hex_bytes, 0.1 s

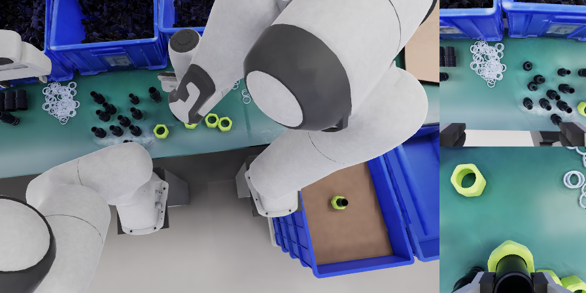R -81 760 360, 0 100 1, 100 0 -6, 29. L -501 561 301, 0 100 0, 99 0 15, 78. Camera 865, 0 97 23, 100 0 0

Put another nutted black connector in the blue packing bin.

800800800800800800C0B800800800800800800000
